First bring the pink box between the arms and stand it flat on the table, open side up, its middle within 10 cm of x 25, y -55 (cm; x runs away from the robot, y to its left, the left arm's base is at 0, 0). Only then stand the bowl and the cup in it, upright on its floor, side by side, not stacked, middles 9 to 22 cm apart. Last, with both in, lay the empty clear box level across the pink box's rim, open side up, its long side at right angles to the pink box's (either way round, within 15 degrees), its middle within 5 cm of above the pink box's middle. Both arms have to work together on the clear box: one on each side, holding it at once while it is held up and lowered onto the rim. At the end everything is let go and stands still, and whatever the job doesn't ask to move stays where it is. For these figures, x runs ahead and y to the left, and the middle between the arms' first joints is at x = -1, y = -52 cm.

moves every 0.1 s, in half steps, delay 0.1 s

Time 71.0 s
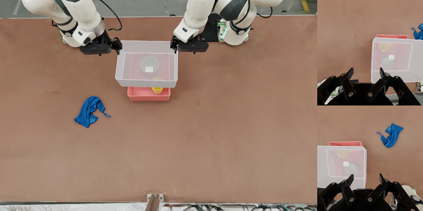C572 R431704386508600500400508500089e349600471 L522704387492600501400492500089e606601470

hold
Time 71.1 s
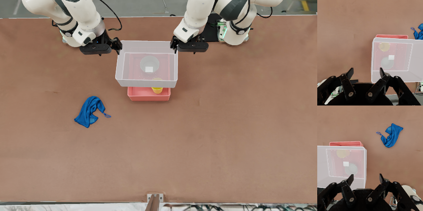C572 R431704386508600500400508500089e349600471 L522704387492600501400492500089e606601470

done
